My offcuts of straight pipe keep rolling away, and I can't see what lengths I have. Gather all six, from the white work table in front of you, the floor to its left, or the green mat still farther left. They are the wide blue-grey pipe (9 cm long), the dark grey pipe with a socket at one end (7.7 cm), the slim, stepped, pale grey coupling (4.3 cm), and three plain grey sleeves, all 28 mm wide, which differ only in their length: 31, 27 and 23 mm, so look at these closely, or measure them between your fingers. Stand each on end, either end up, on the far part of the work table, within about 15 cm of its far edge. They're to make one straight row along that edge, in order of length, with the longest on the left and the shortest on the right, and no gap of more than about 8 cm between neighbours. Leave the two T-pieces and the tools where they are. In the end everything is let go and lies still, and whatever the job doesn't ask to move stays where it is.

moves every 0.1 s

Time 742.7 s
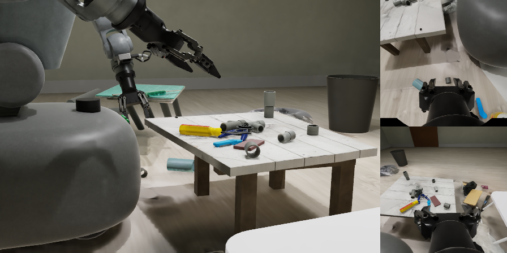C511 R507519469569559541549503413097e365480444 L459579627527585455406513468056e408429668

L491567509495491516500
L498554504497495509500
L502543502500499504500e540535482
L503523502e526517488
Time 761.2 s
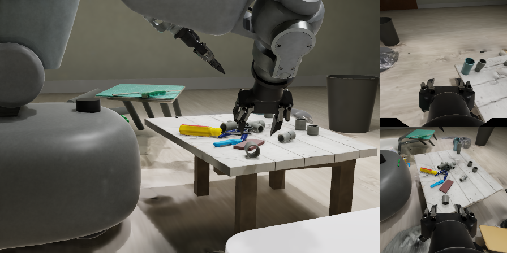C511 R531547469498570571600500503054e447469404 L527531638570571506508500400066e413420668

L502497501
L502497501
L501498501
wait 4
R500510509
R500519517500501500500
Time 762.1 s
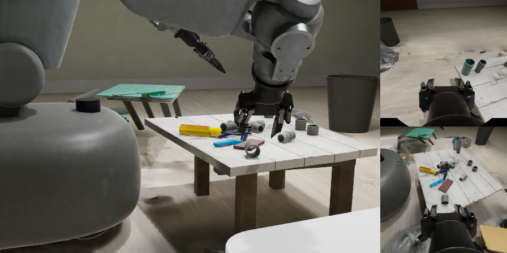C511 R531550470498571571600499503054e447470405 L528530639570571506508500400066e412420668

R498524524
R497524525e505510508
R499517520e506505505
R497513513
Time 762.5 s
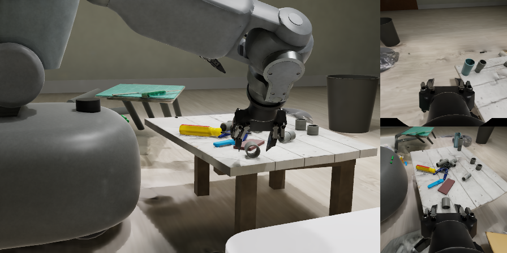C511 R530558478498570571600500503054e448474407 L528530639570571506508500400066e412420668

R500506507499501501468
R500502503500501501468
R501499502500500500477
R501500501500500500493
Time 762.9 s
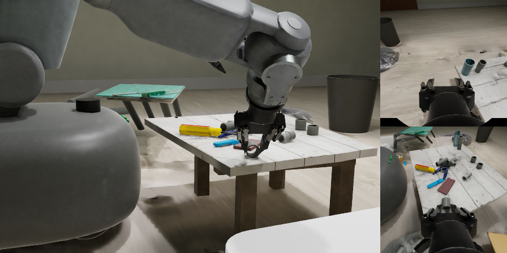C511 R530559479498571571600501502028e448474408 L528530639570571506508500400066e412420668

R500500501500500500494
R500500501500500500494
R500500501500500500494
R500492501500500500504
R500484501
R501478499
R500476498
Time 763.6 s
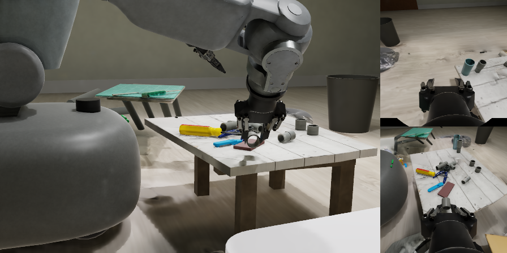C511 R531553480499571571600501501028e448472406 L528530639570571506508500400066e412420668

R500485498
R500495498
hold
hold
hold
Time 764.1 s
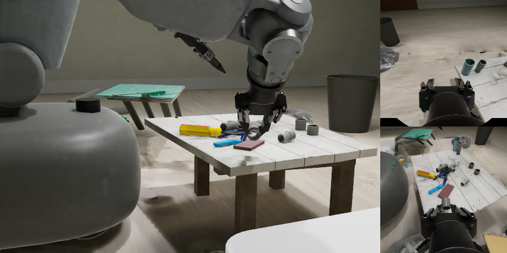C511 R531550480499571571600500502028e448470405 L528530639570571506508500400066e412420668

hold
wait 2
R504488508499499497500
R508477516498497495500
R516478533492491485500
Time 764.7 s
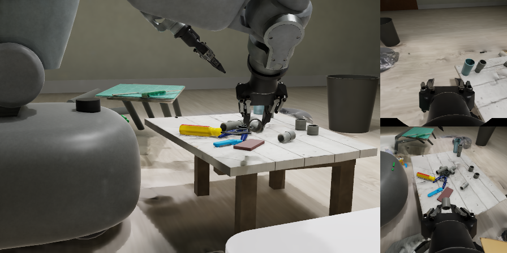C511 R533546484501574567600494505028e450470405 L528530639570571506508500400066e412420668

R521486545487485477500
R517491555485480475500
R516497555484479475500
R516499556483478476500
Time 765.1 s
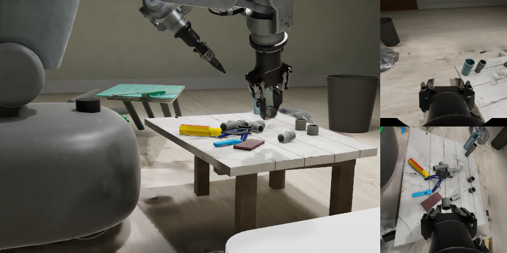C511 R543543501515586548587465536028e459473412 L528530639570571506508500400066e412420668

R515501557483478478500
R514502558482477479500
R513505557481477479500
R512505558482476478500
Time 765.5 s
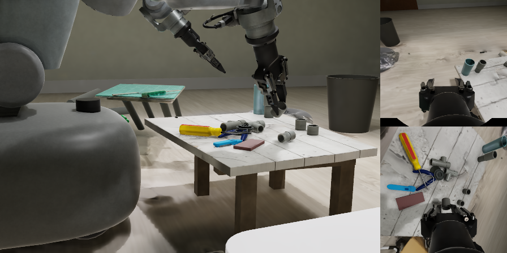C511 R553544520533590529556457570028e473480426 L528530639570571506508500400066e412420668

R511506557481476479500
R512507555480478479500
R514507555480478479500
R512510554477479480500
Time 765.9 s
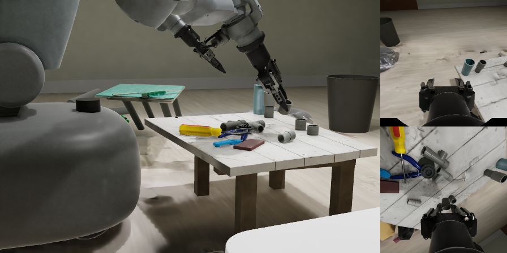C511 R561545540555582515518471594028e485483445 L528530639570571506508500400066e412420668

R514511552476480480500
R513514554479483484500
R514517551481487487500
R511520538488492493500
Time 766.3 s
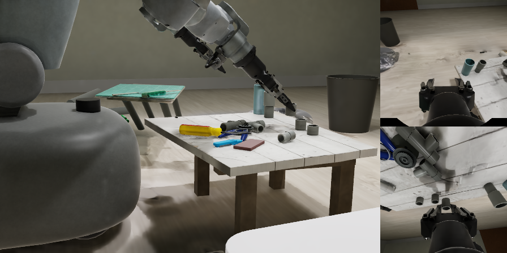C511 R568550559570572507494497600028e492484466 L528530639570571506508500400066e412420668

R506524527495496498500
R504519511
R501513505
R500507502
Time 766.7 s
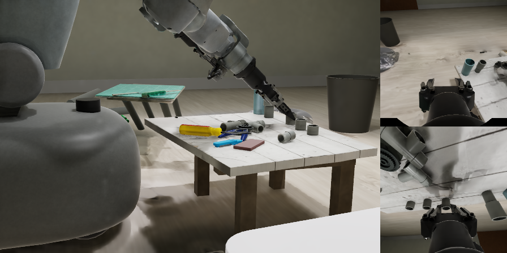C511 R569557563570571506492500600028e493485473 L528530639570571506508500400066e412420668

R499503501
R500500502
R500500502
R500500502
R500500502
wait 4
R500502500
R500505499
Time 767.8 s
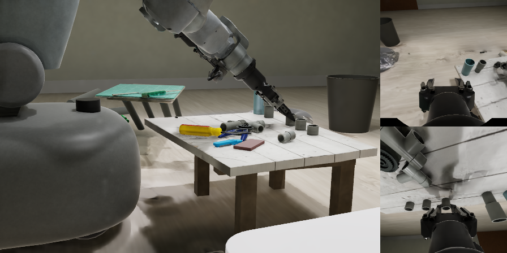C511 R569557564570571506491500600028e492485473 L528530639570571506508500400066e412420668

R500504499500500500523
R499503498500500501523
R492492496500500501518
R486481494500500500506
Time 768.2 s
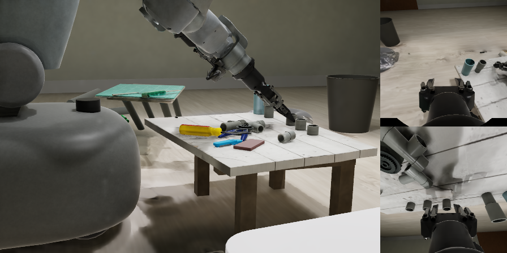C511 R567556563570571506491500600049e492485470 L528530639570571506508500400066e412420668

R479474477500496500500
R474474460500491501500
R475479441499486501500
R476483435500481501500
